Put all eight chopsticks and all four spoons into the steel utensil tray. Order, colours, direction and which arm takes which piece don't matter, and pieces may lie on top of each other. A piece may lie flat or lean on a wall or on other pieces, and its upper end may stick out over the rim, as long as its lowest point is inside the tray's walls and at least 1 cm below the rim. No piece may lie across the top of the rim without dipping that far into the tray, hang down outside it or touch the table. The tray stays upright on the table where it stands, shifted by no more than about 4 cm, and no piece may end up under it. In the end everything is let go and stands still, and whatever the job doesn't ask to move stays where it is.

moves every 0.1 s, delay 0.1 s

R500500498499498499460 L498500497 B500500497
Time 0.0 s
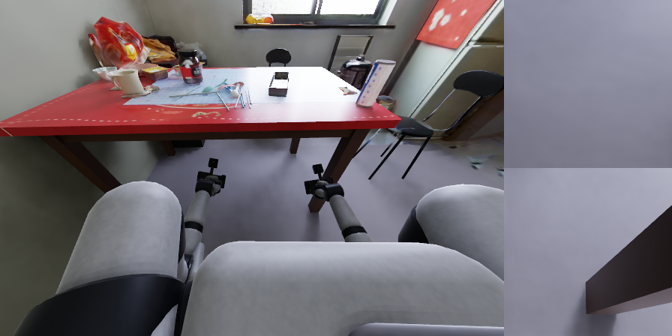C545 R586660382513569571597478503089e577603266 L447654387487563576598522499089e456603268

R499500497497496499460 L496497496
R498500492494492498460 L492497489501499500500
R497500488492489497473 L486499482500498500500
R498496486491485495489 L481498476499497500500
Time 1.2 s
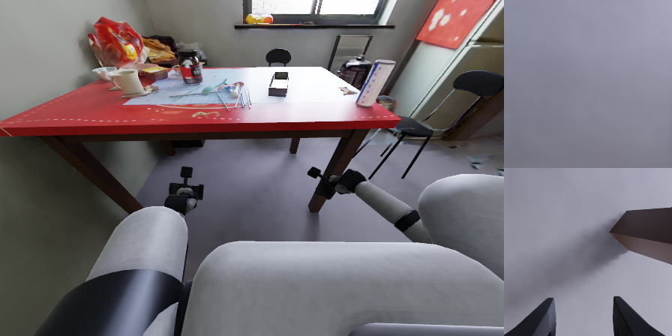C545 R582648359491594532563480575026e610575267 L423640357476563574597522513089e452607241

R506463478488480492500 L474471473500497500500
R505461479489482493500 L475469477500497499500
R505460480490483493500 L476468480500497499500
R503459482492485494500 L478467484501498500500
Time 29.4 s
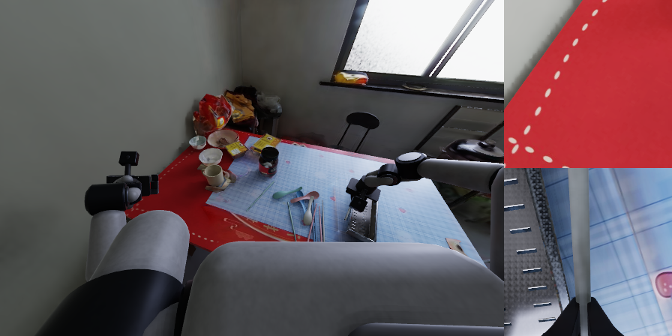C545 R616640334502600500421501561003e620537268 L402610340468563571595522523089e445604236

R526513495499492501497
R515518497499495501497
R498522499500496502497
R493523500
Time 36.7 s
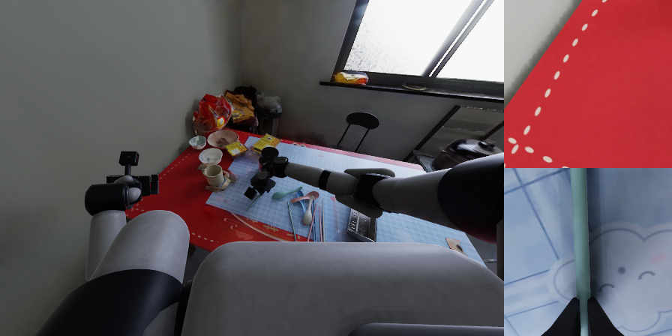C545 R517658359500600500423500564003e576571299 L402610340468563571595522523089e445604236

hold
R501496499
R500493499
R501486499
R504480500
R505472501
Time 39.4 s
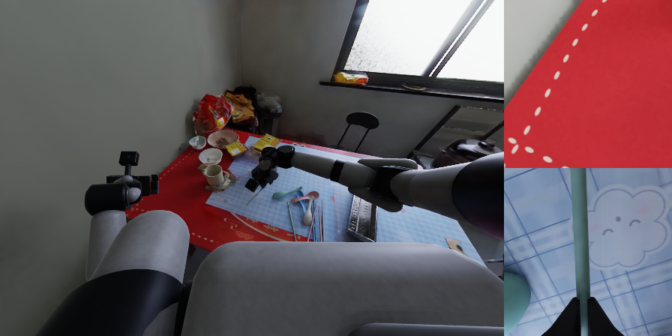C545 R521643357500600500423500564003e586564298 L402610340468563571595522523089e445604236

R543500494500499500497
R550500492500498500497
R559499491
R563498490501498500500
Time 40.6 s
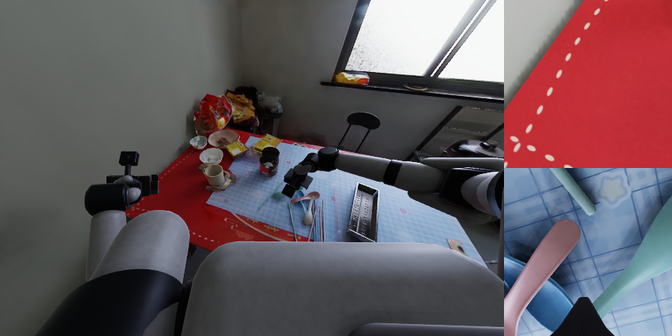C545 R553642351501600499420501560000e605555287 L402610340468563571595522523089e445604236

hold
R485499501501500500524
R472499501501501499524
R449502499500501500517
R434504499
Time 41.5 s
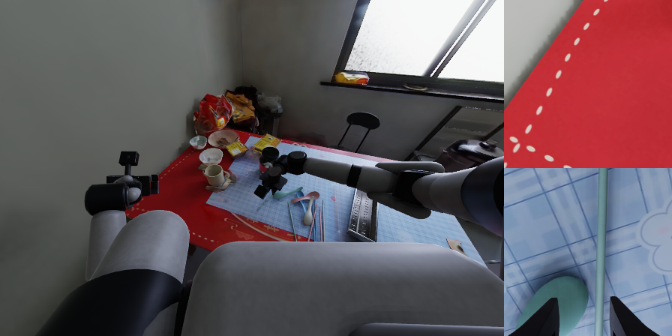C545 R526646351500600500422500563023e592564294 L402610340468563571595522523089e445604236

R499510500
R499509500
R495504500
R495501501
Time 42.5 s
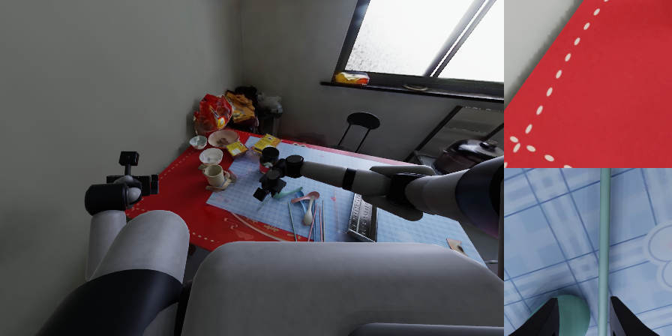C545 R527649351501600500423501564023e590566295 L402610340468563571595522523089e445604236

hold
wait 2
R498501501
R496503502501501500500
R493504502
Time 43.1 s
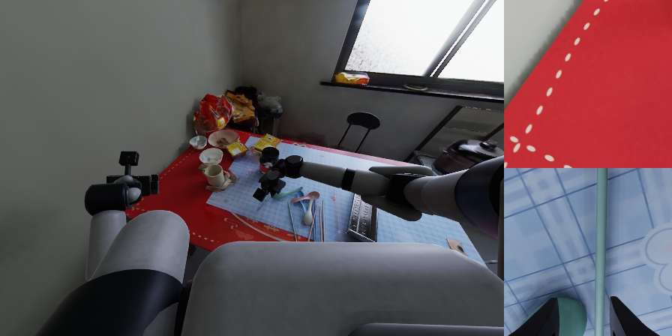C545 R526650352501600500423501563023e589567295 L402610340468563571595522523089e445604236

R492505502
R496509502
R499513500
R499511500
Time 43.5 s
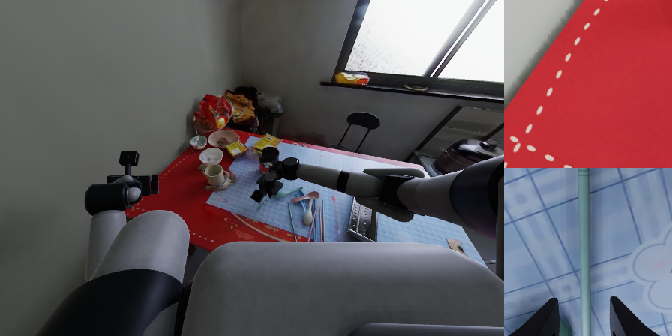C545 R525654352501600501423501564023e587569295 L402610340468563571595522523089e445604236

R499509499
R498504500
R498502501
R499500501500501500477
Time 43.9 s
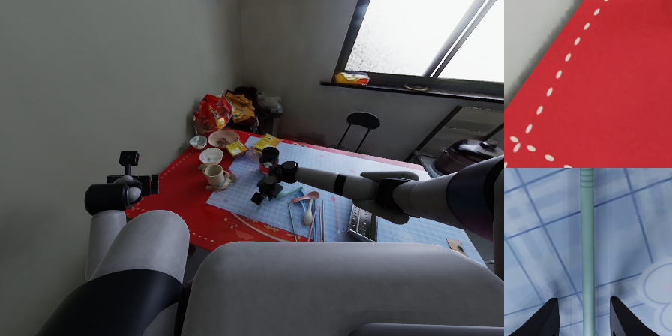C545 R525658352501600500423501564023e586570295 L402610340468563571595522523089e445604236

R498499501500501500477
R499498501500501500491
R499498501
R500498501
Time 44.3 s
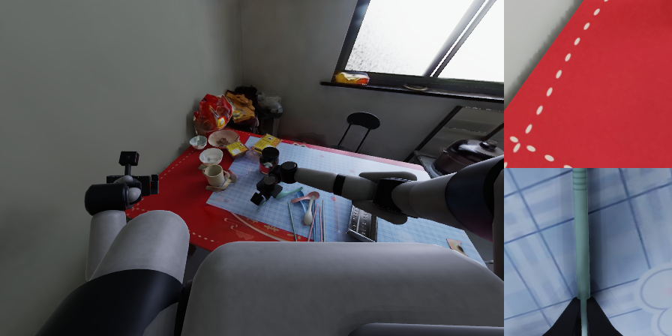C545 R524658352501600500423501564003e586570295 L402610340468563571595522523089e445604236

R500498501
R500495501
R500492501
R501484501
R501477500
R505472502
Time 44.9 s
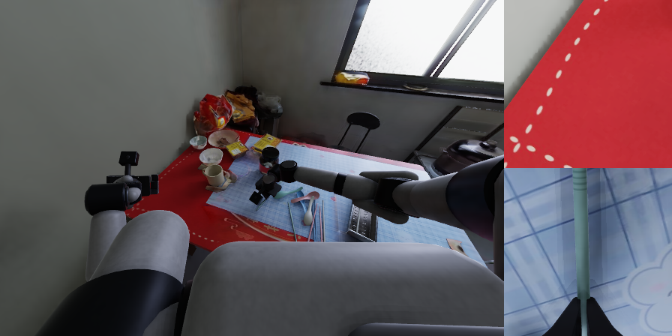C545 R522653352500600501423500564003e587569295 L402610340468563571595522523089e445604236

R506471501
R506476501
R504482501
R505491500
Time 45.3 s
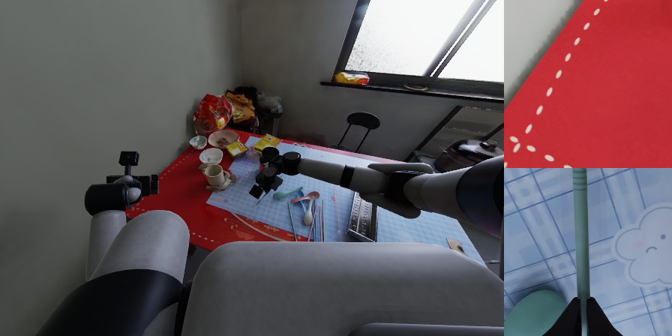C545 R523644352500600501423500564003e589565295 L402610340468563571595522523089e445604236

R504496500
R504498500
R504498500
R504498500
R504498500
R503498500
R503498500
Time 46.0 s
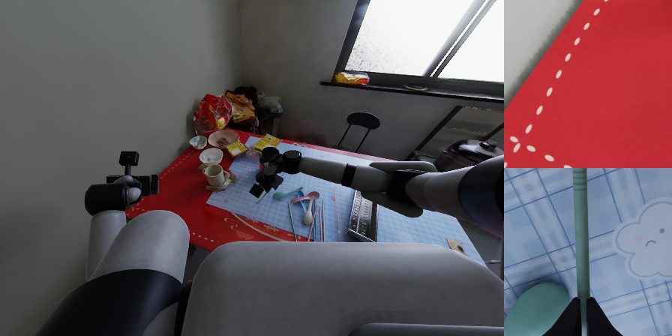C545 R523643352501600501423500564003e590564295 L402610340468563571595522523089e445604236

R502498501
R502498500
R502498500
R502498500
R502498500
R502498500
R502498500
R501499500
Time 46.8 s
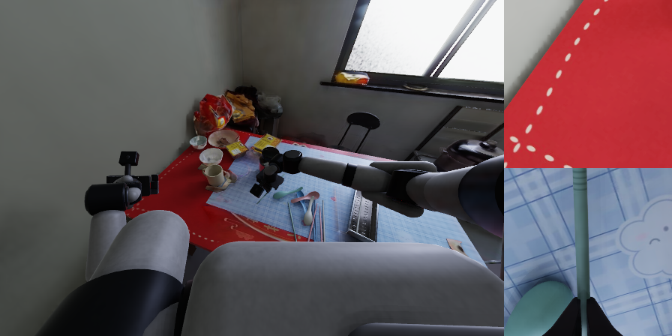C545 R524643352501600500423501564003e590564295 L402610340468563571595522523089e445604236

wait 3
R506499499
R511499498
R524499496500499500498
R532499494
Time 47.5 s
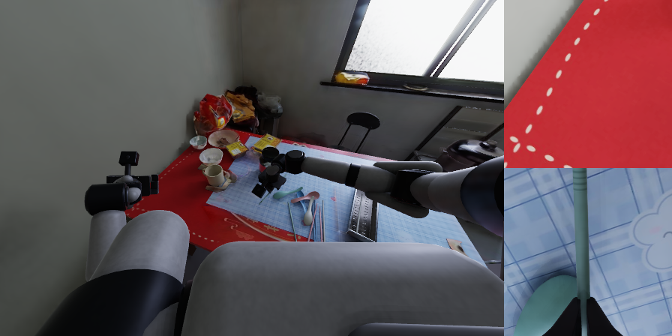C545 R528643351502600500424501565003e594562293 L402610340468563571595522523089e445604236

R545499492501498500498
R552499489
R560499487500498500498
R565499486500497500498
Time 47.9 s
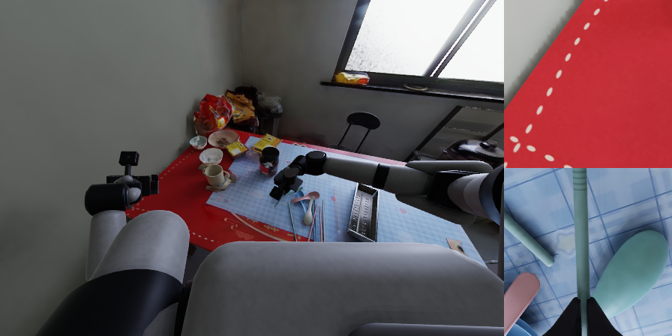C545 R548642347501600500422501562003e605555286 L402610340468563571595522523089e445604236

R569499485
R571498485500498500498
R571497484
R571496485500498500498
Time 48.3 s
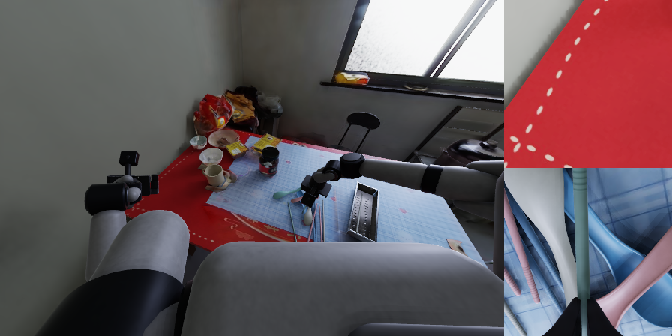C545 R575642339501600500419501559003e615545275 L402610340468563571595522523089e445604236

R571497487501498500498
R568497487
R561498486500498500498
R555500485
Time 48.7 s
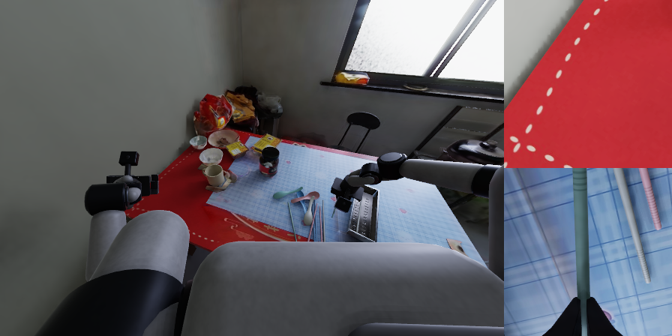C545 R602640334501600501418500557003e620538268 L402610340468563571595522523089e445604236

R545503487499498500498
R538506489
R525511492
R515516493
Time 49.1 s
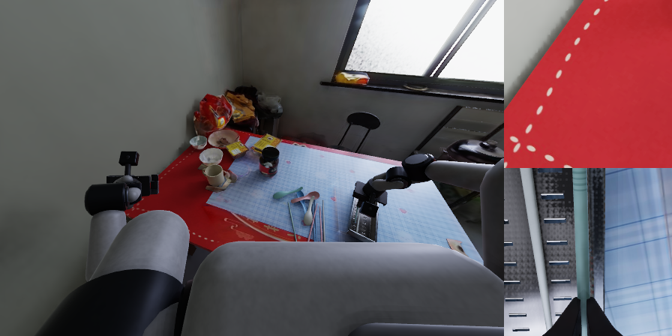C545 R619642331502600501417502556003e621538266 L402610340468563571595522523089e445604236

R504520495
R497522498
R493521500500498503498
R494520500
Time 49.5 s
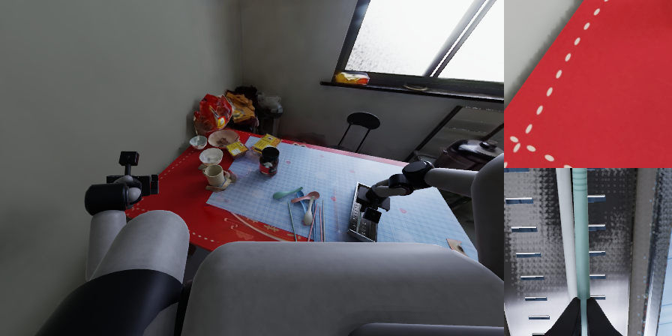C545 R621650330502600500417501556003e621542267 L402610340468563571595522523089e445604236

R496514499
R495511498
R496505500500499501514
R497502500500500501512
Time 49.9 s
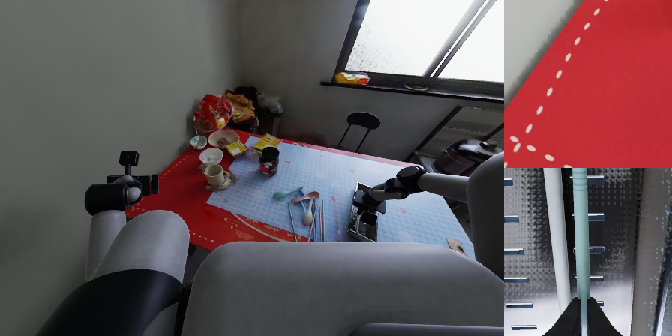C545 R621654329502600500417501555005e620545268 L402610340468563571595522523089e445604236

R497501500500500501509
R497501500
R497501500
R497501500
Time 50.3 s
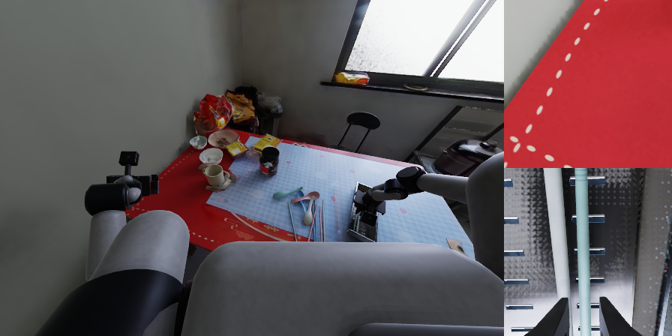C545 R621654329501600500417501555014e620545268 L402610340468563571595522523089e445604236

R497501500
R498501500
R498501500
hold
R498500499
R498500499
hold
R499493499
R499486499
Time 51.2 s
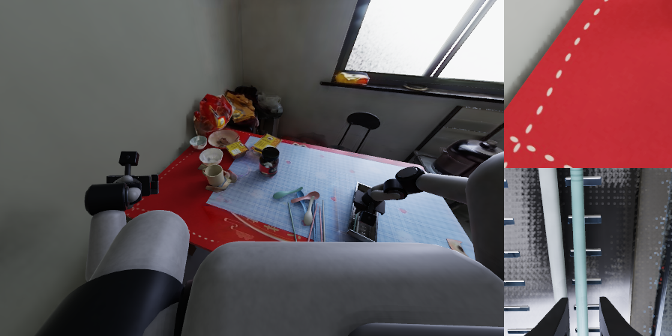C545 R620654329501600500417501555014e620544268 L402610340468563571595522523089e445604236

R500476499
R504468500
R499471498500498499512
R492478496500497499512
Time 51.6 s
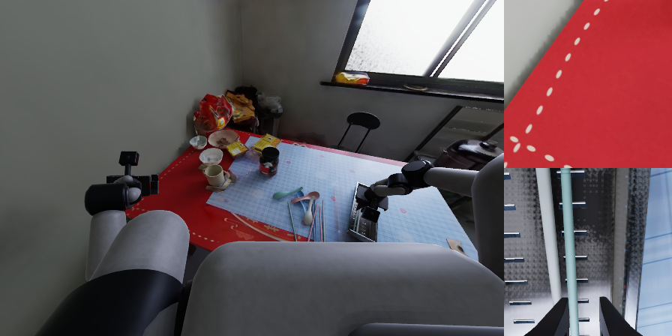C545 R619644330500600501416499555019e621539266 L402610340468563571595522523089e445604236

R477489493499494499507
R468496492499492499500
R456498491500489499500
R450497491500488499500
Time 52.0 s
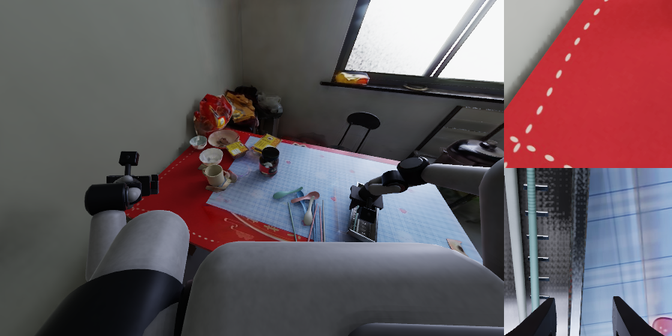C545 R605642327499600500411499545026e621536265 L402610340468563571595522523089e445604236

R444497491500486499500
R442498492501485499500
R435498490501485500500
R435498490500485499500
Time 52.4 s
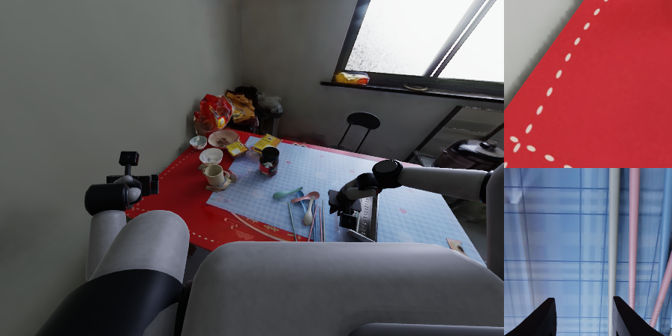C545 R581642322500600500403500526026e620538267 L402610340468563571595522523089e445604236

R440498491500485499500
R442498493501486500500
R451501493501489500500
R457503494501490500500e490523514
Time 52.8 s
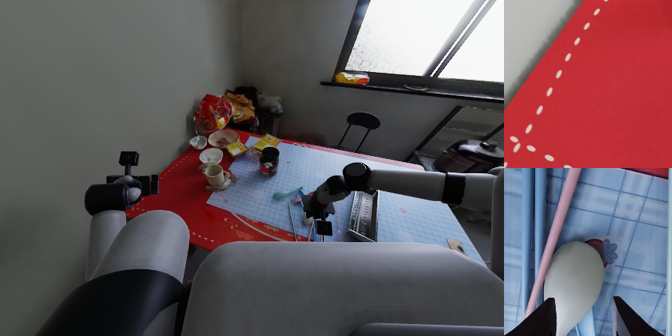C545 R558642319500600500400500508026e616545273 L402610340468563571595522523089e445604236

R470506496500493499500e492521510
R479509495499495500500
R491510497
R500511499
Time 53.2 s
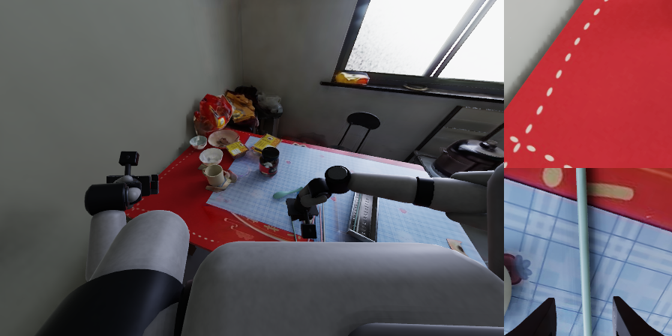C545 R548645318499600501400499501026e614551277 L402610340468563571595522523089e445604236

R501509499
R500506499
R499502499
hold
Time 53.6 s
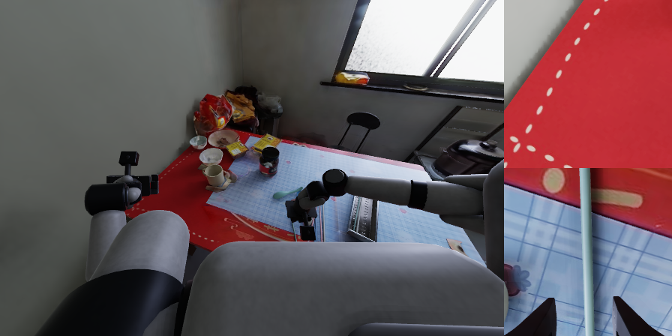C545 R549647318500600500400500501026e613553277 L402610340468563571595522523089e445604236

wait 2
R499504500
R499507500
R498512499
R498514499500499500500
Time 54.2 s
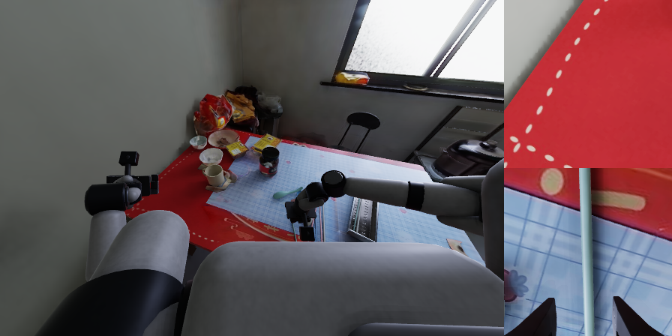C545 R549650319501600501400501500026e612555277 L402610340468563571595522523089e445604236

R498515499
R498513499
R499510499
R499507499
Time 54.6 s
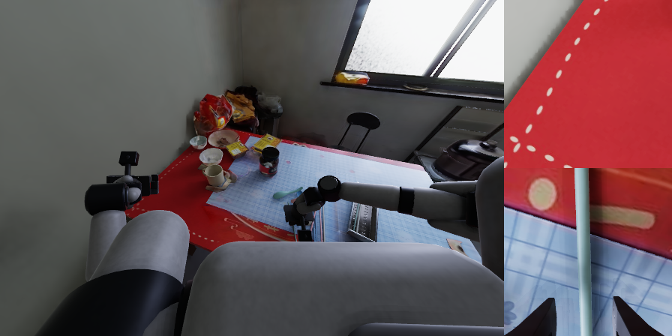C545 R548656318501600500400501500026e611559278 L402610340468563571595522523089e445604236

R500504499
R500502500
R500500500500500500474
R500500500500500500474
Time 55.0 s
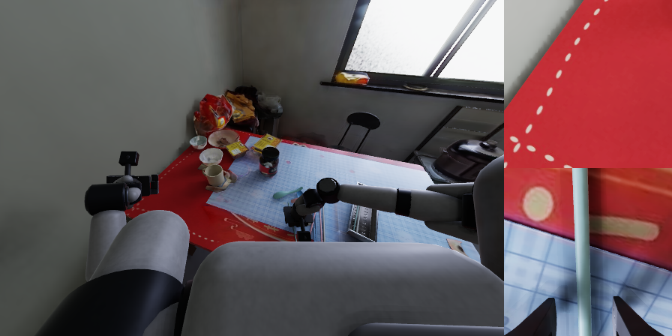C545 R548657318501600500400501500011e611560278 L402610340468563571595522523089e445604236

R500499500500500500489
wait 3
R499496500
R500493500
R502486500
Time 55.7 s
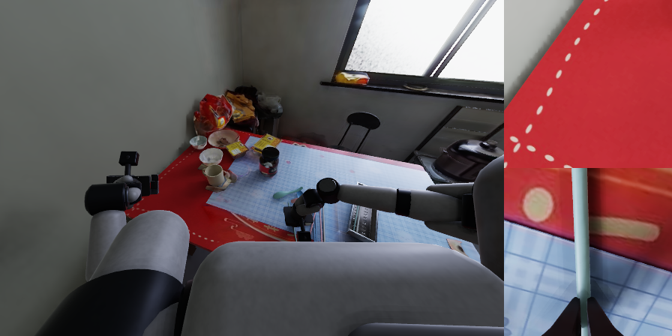C545 R548657318500600500400500500003e611559278 L402610340468563571595522523089e445604236

R500478500
R505472502
R506470501
R506477501
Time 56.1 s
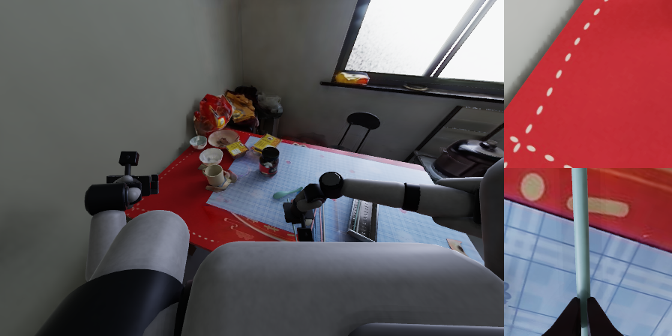C545 R546647318499600501400499500003e612555278 L402610340468563571595522523089e445604236

R505484500
R505491499
R504496499
R504498499
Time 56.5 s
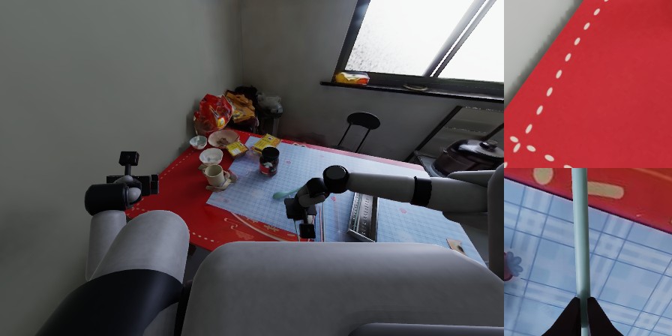C545 R547643318499600501400499500003e613551277 L402610340468563571595522523089e445604236

R504499499
R504499499
R504499499
R504499499
R504499499
R503499499
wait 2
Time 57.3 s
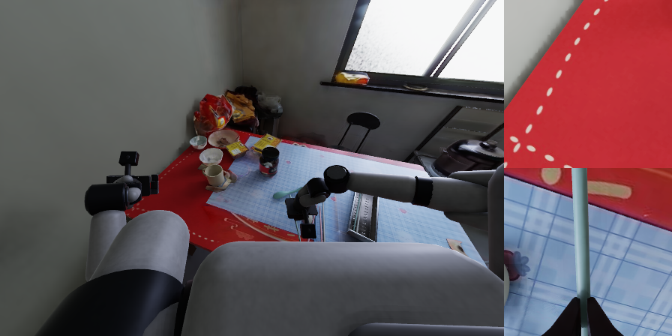C545 R548643318500600501400500500003e614551277 L402610340468563571595522523089e445604236

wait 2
R506499501500501500498
R513499503500502500498
R528498508500506500498
R537497512501509501498
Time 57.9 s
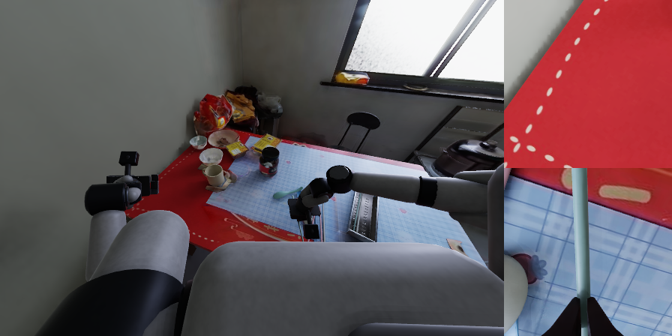C545 R552643318500600500400500502003e615548275 L402610340468563571595522523089e445604236

R553497516501512500498
R560498515500513500498
R567498517501515500498
R568497518501515500498
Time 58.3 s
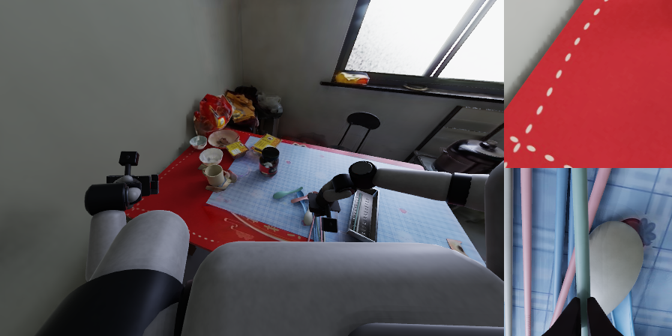C545 R576642324501600500402501520003e619542270 L402610340468563571595522523089e445604236

R570497517500515500498
R569498517500515501498
R564498515501515501498
R560500513500514501498
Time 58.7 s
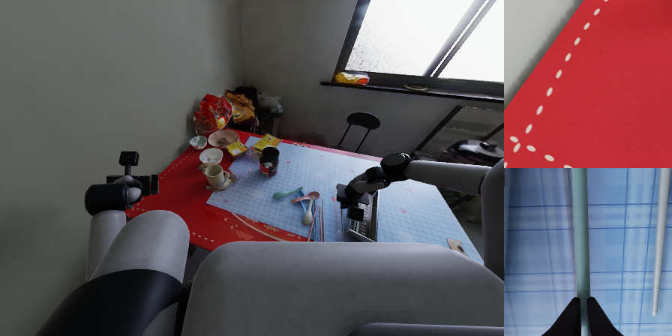C545 R605641331502600501409501541003e621538267 L402610340468563571595522523089e445604236

R549503510500511501498
R542505511501510501498
R521512508500506502498
R512517507500504502498
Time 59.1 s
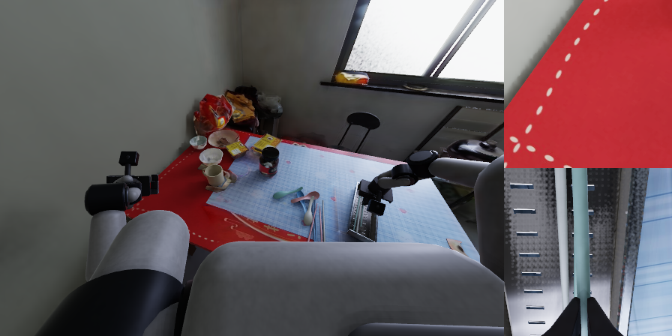C545 R625642334503600500416502554003e621541268 L402610340468563571595522523089e445604236

R502520503
R497521501
R495520501
R496519502
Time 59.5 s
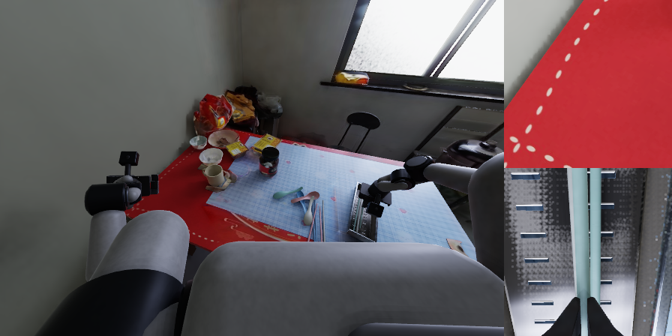C545 R626649334501600500416501555003e619546271 L402610340468563571595522523089e445604236

R497514503
R496510503
R497505503501500501514
R498502503501500501512
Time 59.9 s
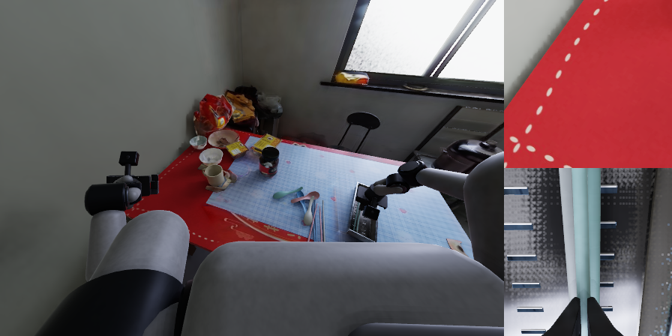C545 R626653334501600499416501555005e619550272 L402610340468563571595522523089e445604236

R499501503501500500509
R498501502
R498501502
hold
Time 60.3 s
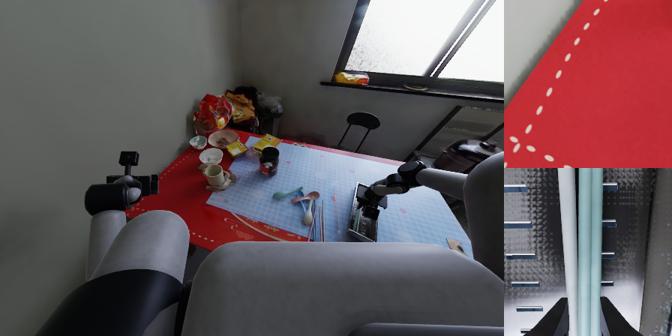C545 R626653335501600500416501555014e618550272 L402610340468563571595522523089e445604236

R499501501
R498501502
R498501501
R498501501
R499501501
R499501501
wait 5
R498500502
R498500502
R498499501
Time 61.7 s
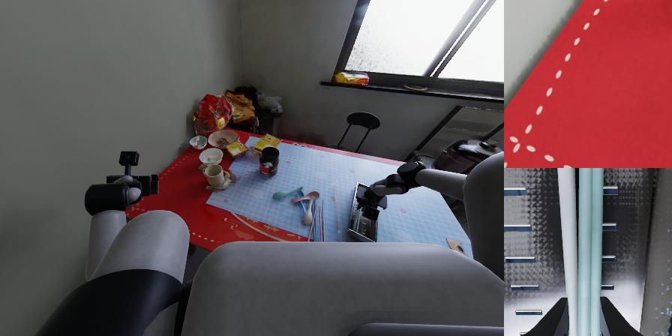C545 R625654335501600499416501554014e618550272 L402610340468563571595522523089e445604236

R499499501
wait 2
R500492501
R500486501
R500477500
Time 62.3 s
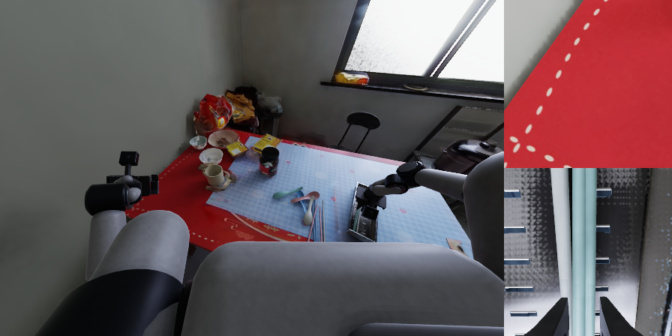C545 R624653335500600500416500554014e619548271 L402610340468563571595522523089e445604236

R505468500
R498470499500499499506
R490477497500497499506
R472488493500493500500
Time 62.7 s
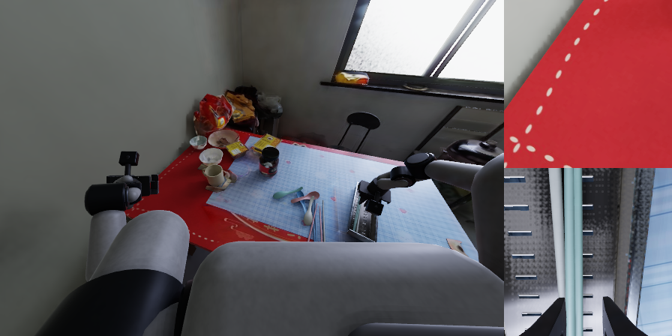C545 R621642335500600500415500552019e620542269 L402610340468563571595522523089e445604236

R460495491500491499500
R451497489500490499500
R448497489500489500500
R452498492500489499500
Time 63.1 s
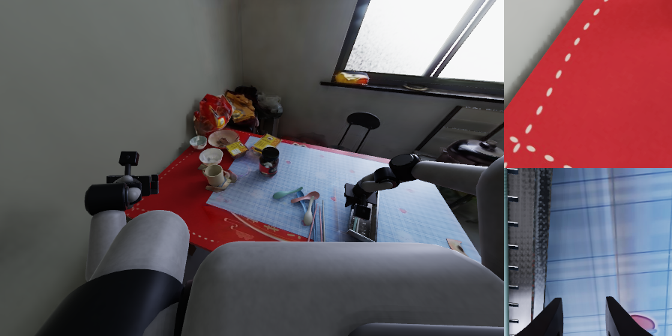C545 R600642330499600500408499538019e621540268 L402610340468563571595522523089e445604236

R457502493500490498500
R465509495500493499500
R474513496500495500500
R490516498
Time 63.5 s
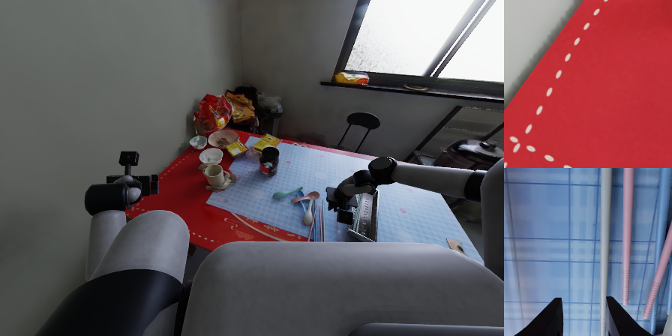C545 R586645329499600501404499529020e620542269 L402610340468563571595522523089e445604236

R498518496
R501514499
R501509500
R499503501
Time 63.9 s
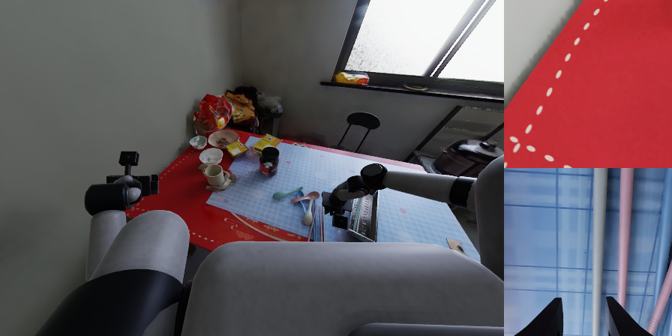C545 R586651328501600500404501527019e619546270 L402610340468563571595522523089e445604236

hold
R500499502
R500499502
R500499502
R500498502
R500498502
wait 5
R500503500
R500507500
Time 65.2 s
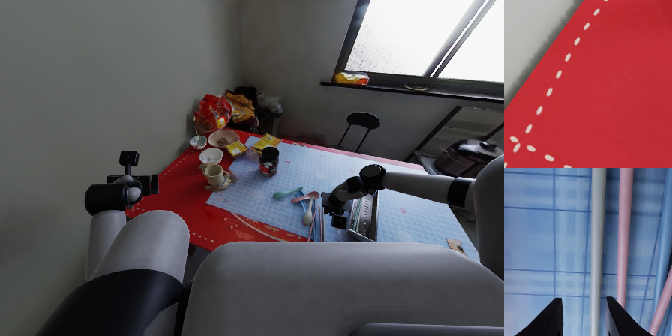C545 R586651328500600500404500528019e619547270 L402610340468563571595522523089e445604236

R500511500500501500500
R499513499
R499511499
R499508498
